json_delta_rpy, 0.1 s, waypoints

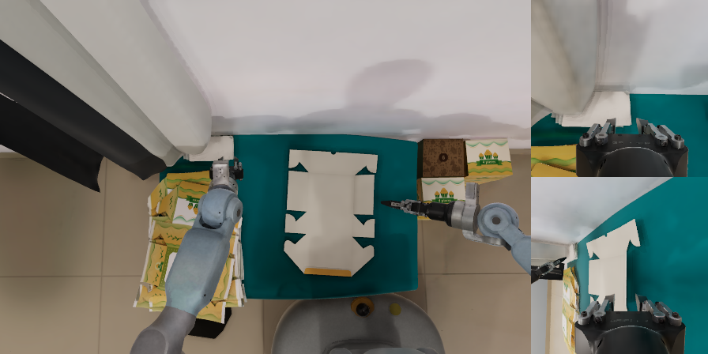R 449 -55 67, 20 80 -57, -4 -57 -82, 35. L 582 402 68, 56 0 -83, 0 -100 0, 35. Camera 339 294 1400, 14 0 -99, 0 -100 0

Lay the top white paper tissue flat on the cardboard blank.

{"right": {"position": {"x": -0.6, "y": 0.6, "z": 0.1}, "rotation": {"roll": -0.1, "pitch": 0.0, "yaw": -0.1}}, "left": {"position": {"x": 6.0, "y": 1.4, "z": -3.4}, "rotation": {"roll": 0.0, "pitch": -0.2, "yaw": 0.0}}}
